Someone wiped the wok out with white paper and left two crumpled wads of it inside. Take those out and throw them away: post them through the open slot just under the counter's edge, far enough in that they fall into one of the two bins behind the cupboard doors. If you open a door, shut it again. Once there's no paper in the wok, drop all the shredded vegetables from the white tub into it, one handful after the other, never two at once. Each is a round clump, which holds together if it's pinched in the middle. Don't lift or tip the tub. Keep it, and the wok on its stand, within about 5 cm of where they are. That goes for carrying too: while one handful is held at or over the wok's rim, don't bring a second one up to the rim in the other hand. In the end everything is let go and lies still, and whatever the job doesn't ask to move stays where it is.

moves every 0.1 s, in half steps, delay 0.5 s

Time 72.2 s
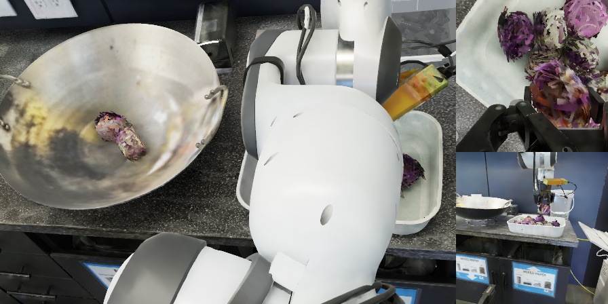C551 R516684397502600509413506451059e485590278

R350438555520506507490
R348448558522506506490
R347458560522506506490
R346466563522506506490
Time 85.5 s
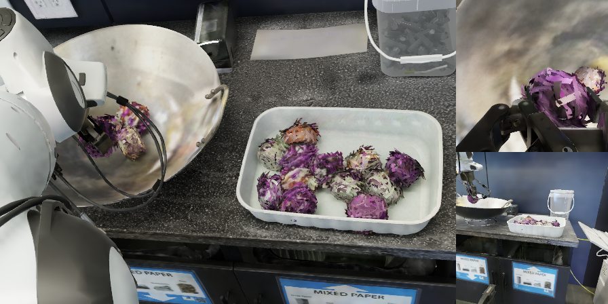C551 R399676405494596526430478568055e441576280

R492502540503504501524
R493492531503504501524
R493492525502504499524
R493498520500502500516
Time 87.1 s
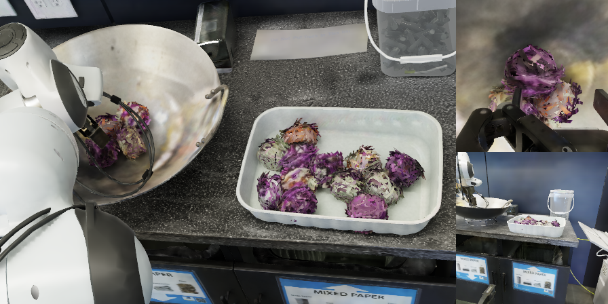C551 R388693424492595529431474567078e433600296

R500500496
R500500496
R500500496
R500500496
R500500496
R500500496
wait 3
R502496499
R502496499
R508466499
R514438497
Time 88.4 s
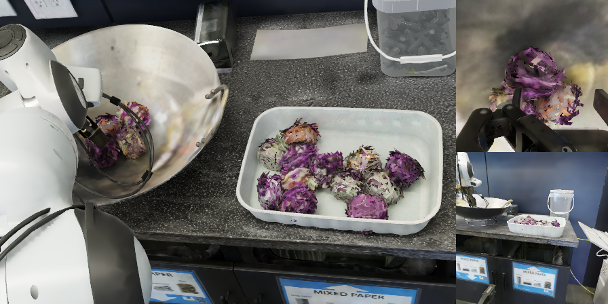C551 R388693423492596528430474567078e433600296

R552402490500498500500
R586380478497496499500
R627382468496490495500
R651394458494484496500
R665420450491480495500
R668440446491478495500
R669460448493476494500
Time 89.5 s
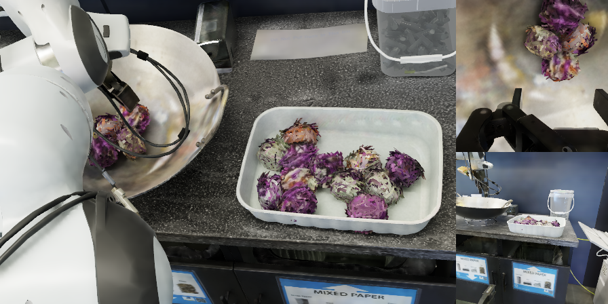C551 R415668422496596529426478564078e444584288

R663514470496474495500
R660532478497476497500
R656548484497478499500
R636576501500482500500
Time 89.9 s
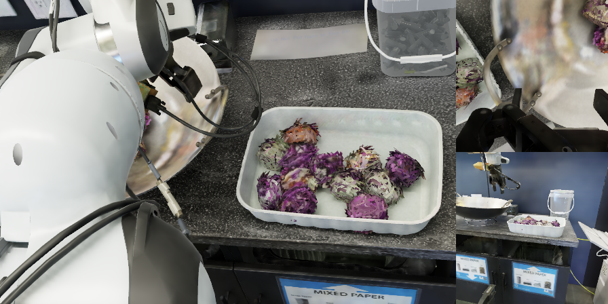C551 R444664416500596526419484557078e454577281

R620602518501484502500
R575608536504488505500
R542602550506490504500
R517568552508492503500e511560543
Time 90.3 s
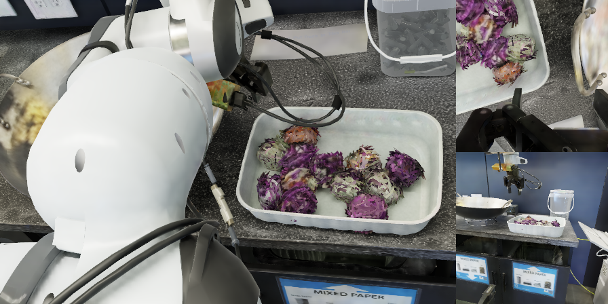C551 R472666410503597523413491549078e463576278

R507534549508494503500
R503508544509494501500
R500496541508496503500
R500496537508496503500
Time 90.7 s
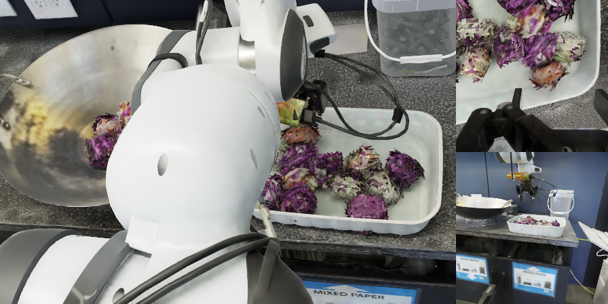C551 R490679406503598520411493545078e470581280

R501500534508496503500
R503504529505496502500
R503506523
R502506514
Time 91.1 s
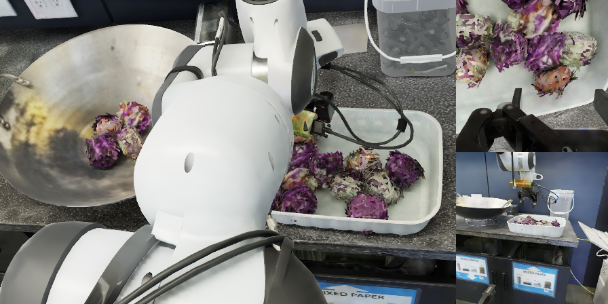C551 R492686408502598520410493544078e471585283

R501502508
hold
hold
R498496496
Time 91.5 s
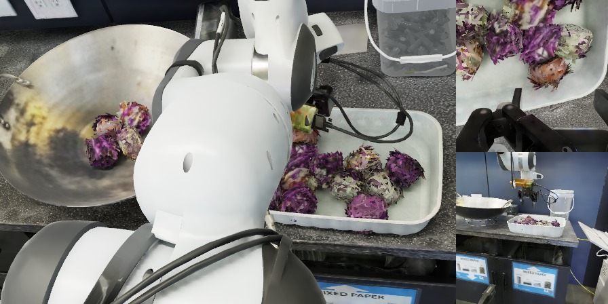C551 R492685411501597522410491542078e471586284

R498498494
R498498494
R498498494
R500498494
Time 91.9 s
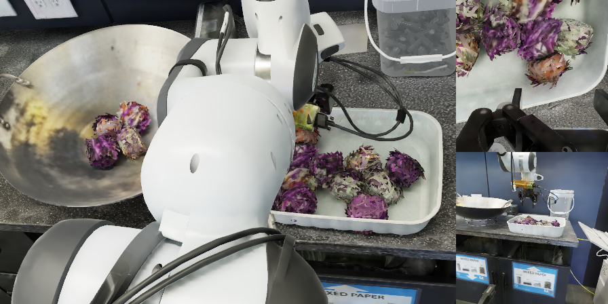C551 R492686413500597523409490541078e471588285

R500498494
R500498494
R500498494
R500498494
R500498494
R500498494
R500498494
R500498494
R502532504
R503566512
R504604524
R504632542
R503636550
R506626558
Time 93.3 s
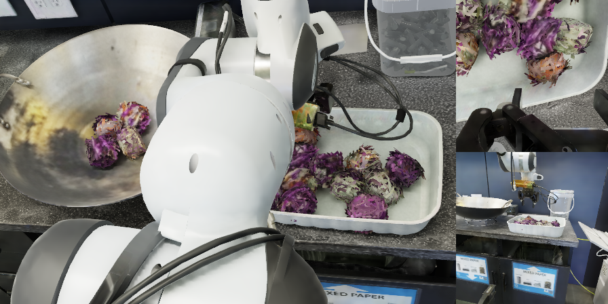C551 R492686413500597523409490541078e471589285

R510604556505500496500
R512584556507500495500
R513554547507500495500
R512532540507500495500
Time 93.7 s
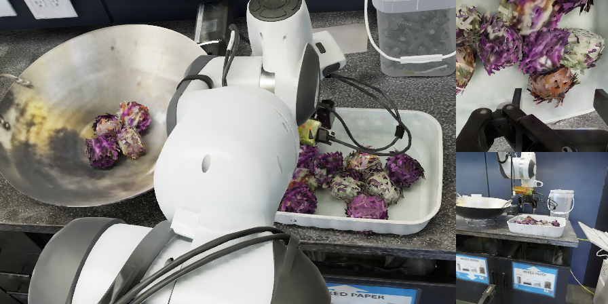C551 R491698412499598521410490542078e472593288

R514518533505500496500
R514510529504500494500
R512510525504500494500
R509514522
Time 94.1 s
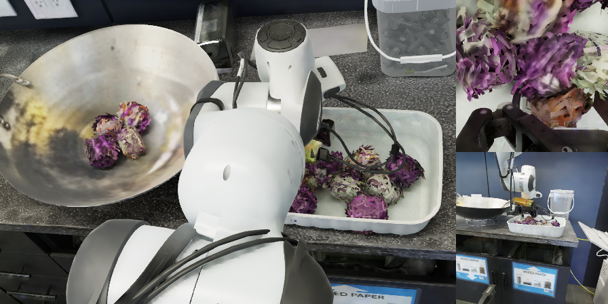C551 R491713416499598521410490542078e472604293

R508514519503500497460
R507510517502502499460
R508502514502502499460
R506496509502502499460
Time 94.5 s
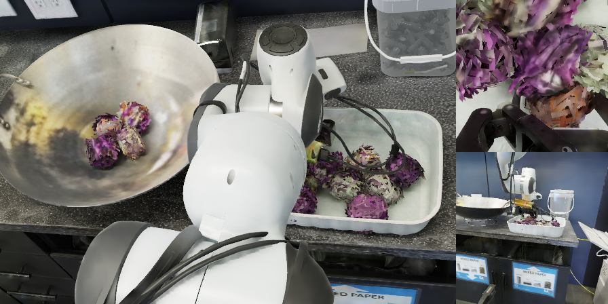C551 R491714418499597522410489542078e472607294

R502494504500502500460
R497494499500502500460
R496496495498502501460
R498498494498500501460
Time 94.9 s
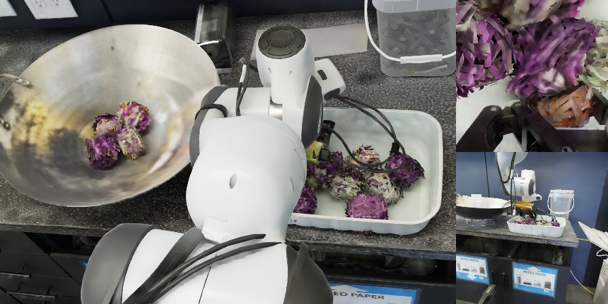C551 R492717420500597523409491541061e472610295

R500498494
R500498494
R500498494
R500498494
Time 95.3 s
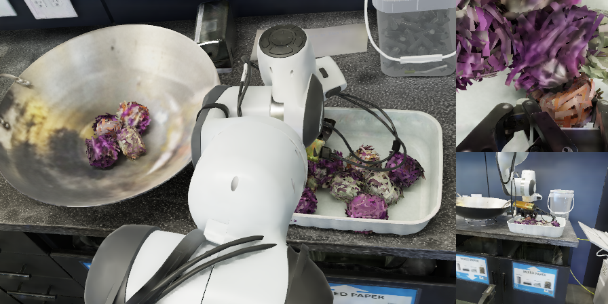C551 R493716421501597524410490542048e472611296

R500498494
R500498494
R500498494
R500496496
R500496496
R500496496
R501496497
R501496497
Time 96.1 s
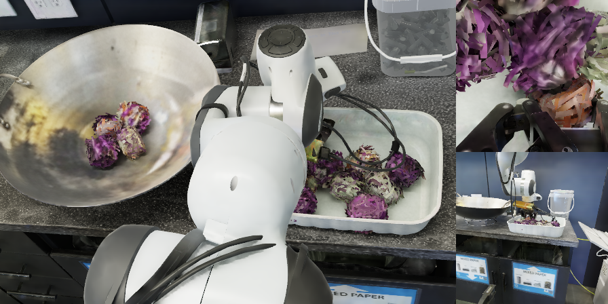C551 R492716421501597523410491542048e472611296

hold
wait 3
R497502497
R497502497
hold
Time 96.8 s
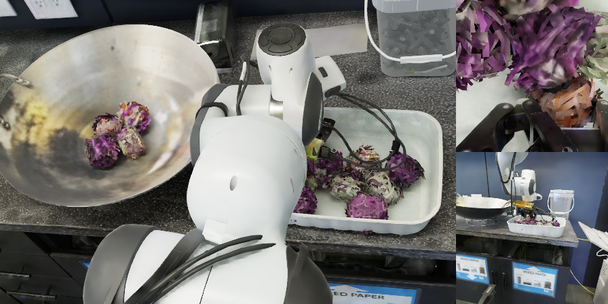C551 R493716421501597523410491542048e472611296

hold
hold
hold
hold
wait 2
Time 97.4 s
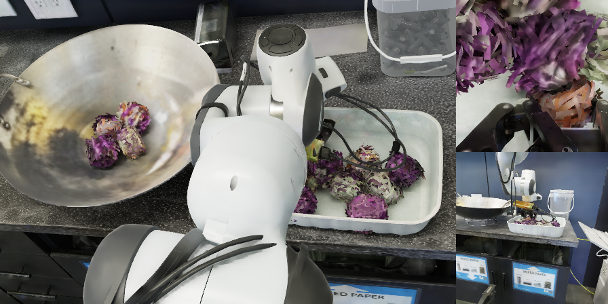C551 R492716420501597523410491542048e472611296

hold
R499482498
R498462494
R496424484
R494394474
R485358463
R478336453499500503490
R463326446
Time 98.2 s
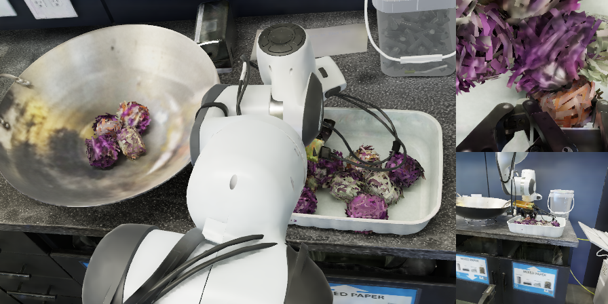C551 R492715420501597523410491542048e472609295

R453324444498502505490
R433332447
R419342455500502504490
R393366470
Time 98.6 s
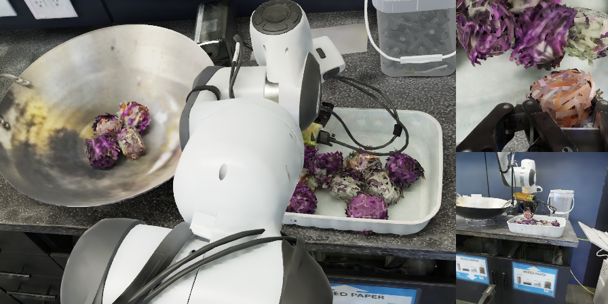C551 R492700419501597525409490541048e472599291

R372386483500506504490
R349430501500506504490
R333464519500506506490
R331508535502506506490
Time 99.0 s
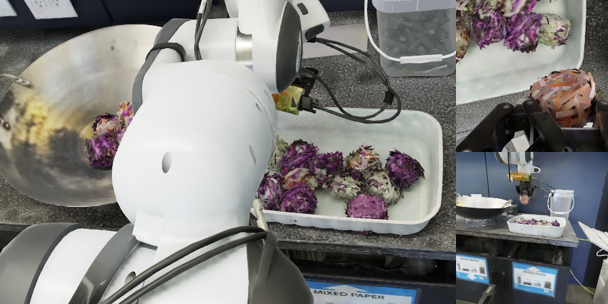C551 R485673414500597526409489540048e468583282

R337540545502506504490
R352570556503508503490
R363590571505508502490
R374610584507508501490
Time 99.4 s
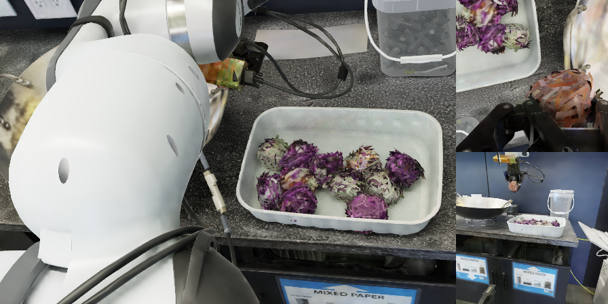C551 R466655412498596527408488538048e461573276

R384622591508508503490
R399634591508506503490
R411642590507506501490
R439626579509508501490
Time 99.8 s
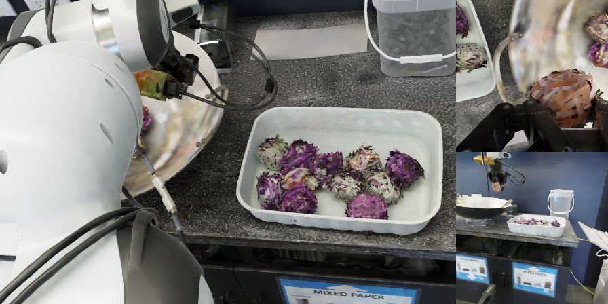C551 R439659414496597526409486538047e454575279

R461610570508508499490
R483568559508508499490
R496532549508508499490
R501508545508508499531
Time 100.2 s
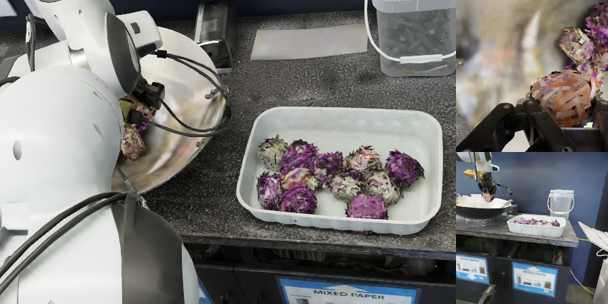C551 R420677419495596526409485538047e448585288

R501498539508506499531
R499500535506506500531
R498506531506506498523
R496508528506506498514e480524510
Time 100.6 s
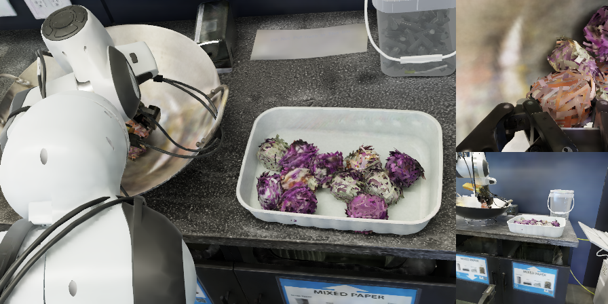C551 R414693423494596526409484538047e445595295

R496504523
R497498519
R498494512
R502492506
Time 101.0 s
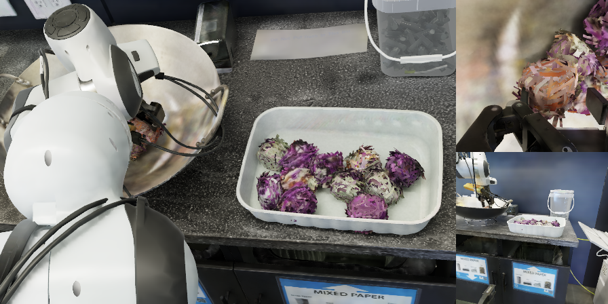C551 R414692425495596527409484539069e444597296

R504494500
R503498497
R500500494
R498500494
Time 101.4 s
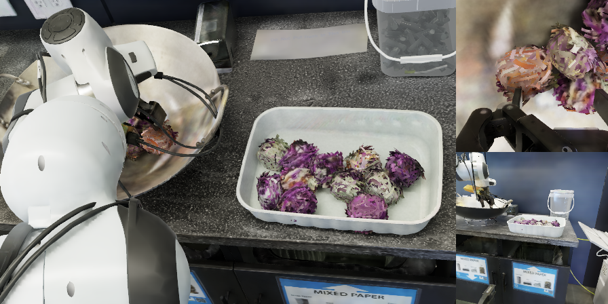C551 R413694428497596529410485540078e442600297

R500500494
R500500494
R501476493
R503452492
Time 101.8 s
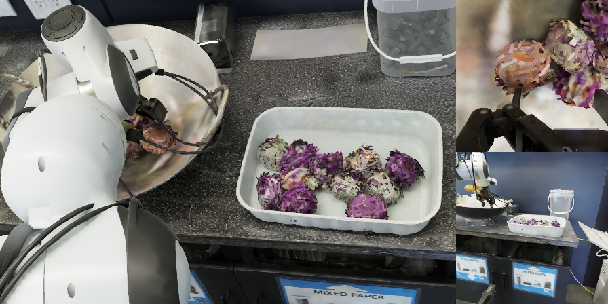C551 R414693429497595530410484541078e442600297

R524410486498500501500
R543372478496502500500
R582362458493510499500
R612364441489518500500
R637394423487524501500
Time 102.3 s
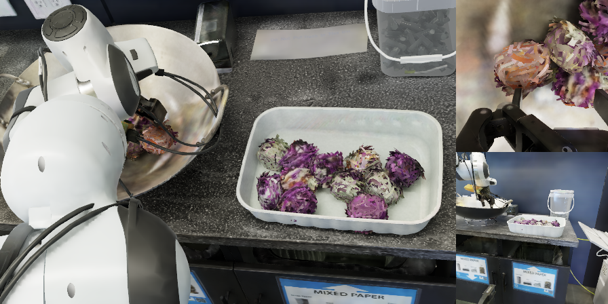C551 R414692429496595530411483542078e442599297

R652422412485530500500
R660454405485534500500
R661474402485538500500
R661490402485542500500
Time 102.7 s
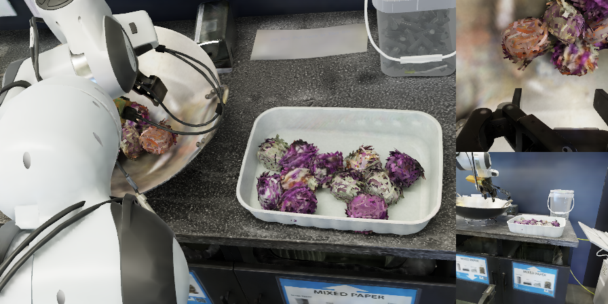C551 R420676430497595532412482545078e444593293

R661498402483544500500
R657506403483546500500
R656510406486546502500
R653516409486546502500
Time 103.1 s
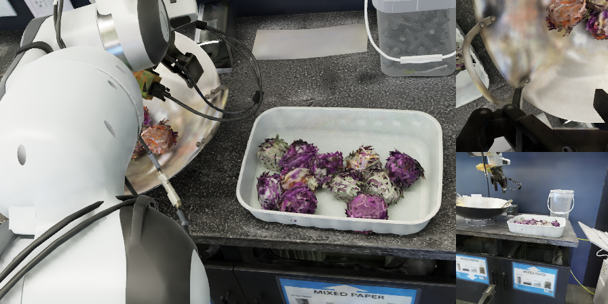C551 R444663424500596530420483558078e451582286

R651522410486546502500
R648530414486544502500
R646534419488542503500
R643542422488538503500
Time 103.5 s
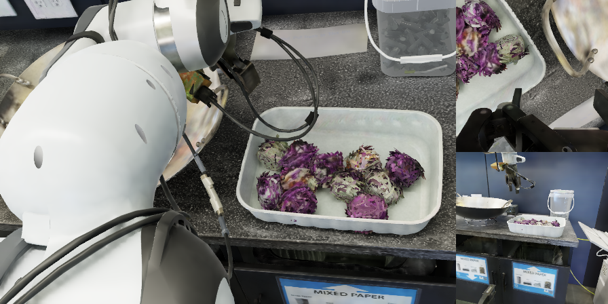C551 R471663414506597524435486574078e458577281

R644552428489534505500
R637566438491528504500
R631576446493522503500
R603578467494512502500
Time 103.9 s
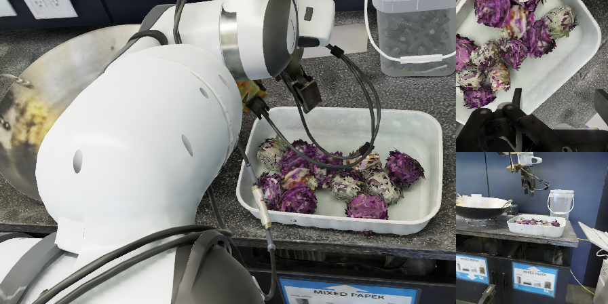C551 R497667404511598518453489588078e463576278

R576576486499506503500
R540552503
R515528511
R503508514
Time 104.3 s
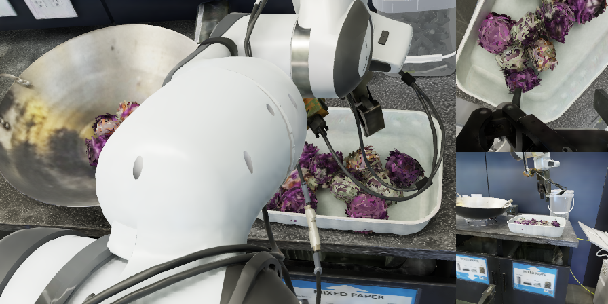C551 R521675393513599512469493595078e470578278

R499498513
R498496512
R497500510
R496504506
